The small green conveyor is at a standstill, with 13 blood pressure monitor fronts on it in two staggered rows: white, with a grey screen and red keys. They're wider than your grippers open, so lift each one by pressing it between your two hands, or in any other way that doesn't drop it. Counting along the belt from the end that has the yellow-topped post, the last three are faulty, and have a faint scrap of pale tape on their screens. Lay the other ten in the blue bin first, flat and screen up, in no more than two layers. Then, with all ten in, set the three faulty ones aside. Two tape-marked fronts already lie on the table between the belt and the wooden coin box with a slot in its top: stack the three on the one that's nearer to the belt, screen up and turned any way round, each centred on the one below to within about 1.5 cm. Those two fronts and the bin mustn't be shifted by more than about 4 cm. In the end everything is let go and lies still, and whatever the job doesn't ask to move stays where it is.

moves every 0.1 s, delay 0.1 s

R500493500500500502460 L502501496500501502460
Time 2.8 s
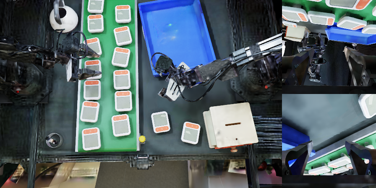C575 R523726315450586506453479414061 L466704331587548505487514598061

R500486500499499504460 L504503492500502504460
R492472497500497509466 L508504483500504505467
R483461495501494513485 L513502478500505506487
R467464489505488514495 L518501472501505506500
R455469485508483513500 L521502468501505507500
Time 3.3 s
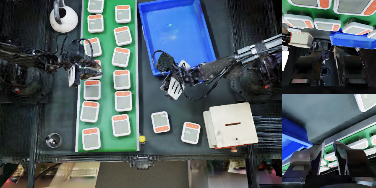C575 R520718315442581504462477410015 L468708324583556501491512599015

R447480481511480512500 L523503464503504507500
R444488478512479510500 L524502462504503506500
R444492478513480510500 L523502462505503505500
R446492478512481510500 L523502463505502504500
R454499481510484508500 L520507470505501504500
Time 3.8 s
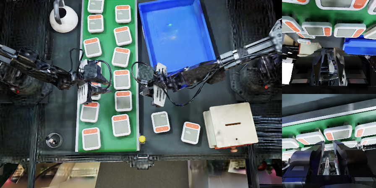C575 R500715308432573500490491401015 L476712309576565499495506600015

R461506483509486506500 L517512475505500504500
R476510488505492502500 L512514486504499504500
R487510492502496500500 L508513494503499503500
R493502494 L506505498
R494496495 L505498499
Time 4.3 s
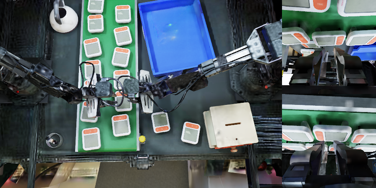C575 R490722304431572498505502400015 L479720302570571504496499600015

R494491495 L506494499
R494489495499500503500 L506493499
R495490495 L506493499
R496491495 L505493499
R496492496 L503495499
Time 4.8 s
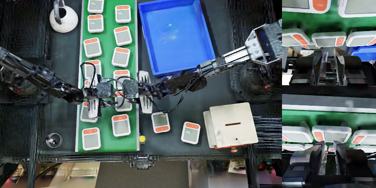C575 R489722304430572498505502400015 L480720302570571504496499600015

R498494497 L502496499
R499495500 L502497499
R500497499 L501497500
R499497500
R500498500
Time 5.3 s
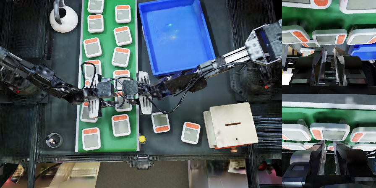C575 R488721303430571497505501400015 L481719302571570504495499600015

R500498500
R500498500
R500498500
R500498500
hold
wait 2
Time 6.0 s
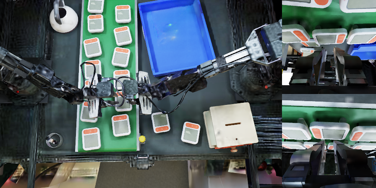C575 R488720303429571497505501400015 L481719302571570504495500600015

hold
R502500499 L501502501
R503502498500499500500 L502503503
R503506498 L501507502
R503512500 L501511503
R503515501 L500515503
R504518501 L498517504
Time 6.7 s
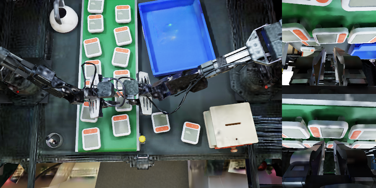C575 R488720302428569496505500400015 L482719301572569503496500600015

R504521501 L497517504
R504522501501499497500 L496517505502500503500
R504522501501499497500 L496516505502500503500
R504521502501500497500 L496515505
R504522502501500497500 L496515504
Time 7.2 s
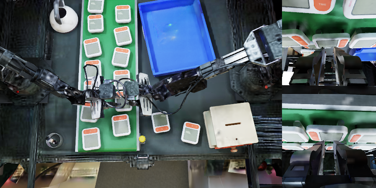C575 R488723302427568495506499400015 L483723301572569503496500600015

R505522503502500497500 L495515505
R504519502502499497500 L495513505
R504516502502499496500 L495510505
R504513502501500497500 L496508505
R505514501501500497500 L495508505
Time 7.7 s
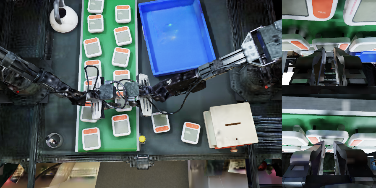C575 R488725302427568495506500400015 L483725301572569503496500600015

R504513502501500497500 L495508505
R505514501501500497500 L495508505
R505513501501500497500 L497507504
R505513502501500497500 L497506504
R504513501501500497500 L497505503
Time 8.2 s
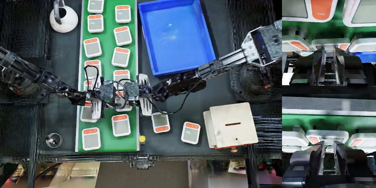C575 R488725302427568495506499400015 L482725301572569503496500600015

R504512502501500497500 L497505503
R505513502501500496500 L497505504
R504513502501500497500 L498505503
R504512502501501497500 L497506503
R504513502501501497500 L497506503
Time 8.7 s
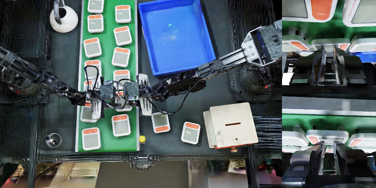C575 R488725302427568495506499400015 L482725301572569503497500600015

R505513502501500497500 L497505503
R505513501501500497500 L497505504
R505504501501500497500 L497501503
R505496502501500497500 L497497504
R508492502500501496500 L494494503
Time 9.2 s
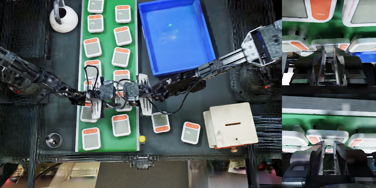C575 R488725302428569495507500400015 L482725301572570503497499600015

R510490501499502497500 L492491502
R513490501497502496500 L487492501499499503500
R518492501496501494500 L482494498499500505500
R521495501495501492500 L478497497499500507500
R523496503495502491500 L477498495499500507500
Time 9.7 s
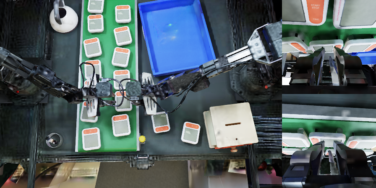C575 R495724302435576494508499400015 L476724303566575505495498600015

R515503503495502492500 L484505495498500506500
R507508504496502494500 L492511495498500504500
R499513505497503497500 L501514496
R494516504 L506515497
R491515504 L508513498
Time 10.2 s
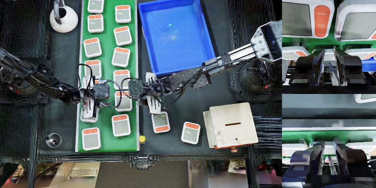C575 R498727302442581491507494400015 L472728302561579504495499600015

R490512504 L508511499
R491505504 L506505498
R493501504 L504501498
R495498503 L503498498
R495498503 L503498498
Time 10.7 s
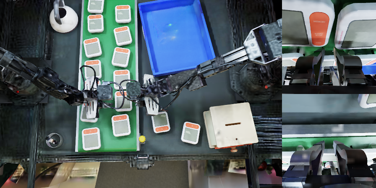C575 R497731302442581491507494400015 L474731303561579504495498600015

R496499504 L503498498
R496499503 L503498497
R496499503 L503498498
R498499503 L503497498
R499499501 L502498499
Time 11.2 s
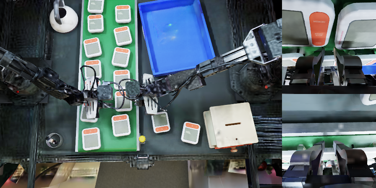C575 R496730303441581491506493400015 L474731302561579504495499600015

L502498499
hold
hold
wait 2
L507500500
R500500500 L513500500
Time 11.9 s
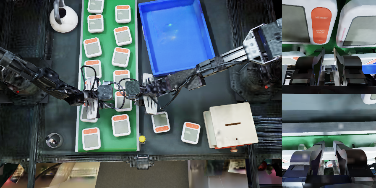C575 R496730303441580491505493400015 L475731302562579504495499600015

L514500500
L512500501
L509500500
L507500500
R497497501501499501500 L508497501
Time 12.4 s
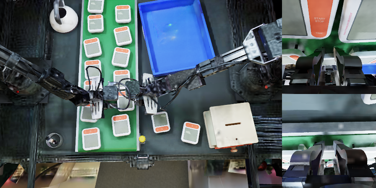C575 R496730303441580491506493400015 L479732302561579504496499600015

R494494501500500502500 L509494502499500498500
R491487501500500504500 L506488502499500497500
R489481502499500505500 L505481502499500496500
R490469503499500504500 L505468502499499496500
R490456502499500504500 L506458501499499496500
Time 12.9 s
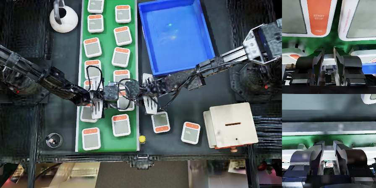C575 R495729303442581491506494400015 L478729302561579504497498600015

R502451510500500505500 L517454507498499497500
R513451515499500505500 L528454514497499497500
R529464529500500505500 L543465527497497497500
R540478540500501505500 L555473537497495496500
R547489546500501504500 L563481543497495496500
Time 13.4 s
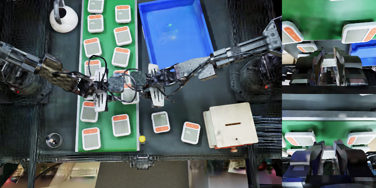C575 R503716308440580491508494400015 L486718308560580503498497600015

R549493547499501504500 L565484544497496497500
R551496547499502503500 L566484544497496497500
R551496546498503504500 L566483543498496496500
R551497544498503503500 L566483541498497496500
R552498543497503502500 L566482541499497495500
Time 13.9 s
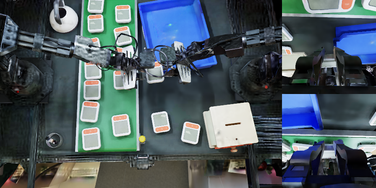C575 R528715331439579491512497401015 L511717329556583505494498600015

R552500542497503502500 L565483538498498495500
R550502539496503502500 L564484536499498495500
R541513531496503502500 L555493528499499495500
R532523522495502501500 L546502521499499495500
R517531509495501501500 L531510507499500495500
